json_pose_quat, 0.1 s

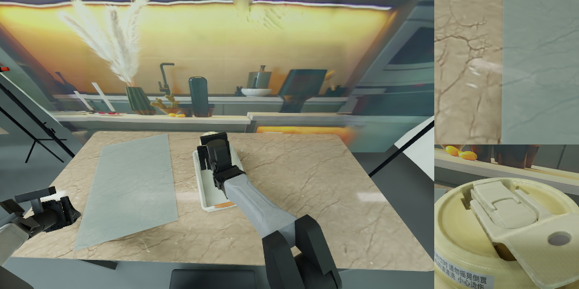R 516 -16 159, 88 22 -42, 25 -97 2, 72. L 300 527 65, 69 19 -69, 29 -96 2, 44. Camera 79 -45 700, 70 2 -72, 1 -100 -1
{"right": {"position": [0.516, -0.016, 0.159], "rotation": [0.060, -0.836, -0.113, -0.534], "gripper": 0.072}, "left": {"position": [0.300, 0.527, 0.065], "rotation": [0.046, -0.910, -0.138, -0.389], "gripper": 0.044}}

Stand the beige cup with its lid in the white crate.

{"right": {"position": [0.526, -0.026, 0.116], "rotation": [0.060, -0.829, -0.092, -0.548], "gripper": 0.066}, "left": {"position": [0.300, 0.528, 0.065]}}
